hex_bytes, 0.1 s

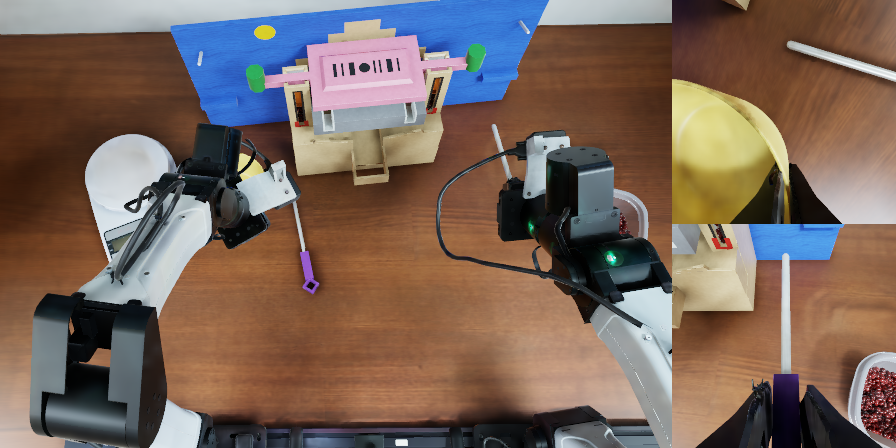R 237 703 307, -7 74 67, 99 0 10, 13. L -150 826 323, 11 95 30, 50 21 -84, 5. Camera 895, -1 94 35, 100 1 0

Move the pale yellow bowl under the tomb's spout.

800800800800800800FFF8A092F7CE7FB80980DFFF
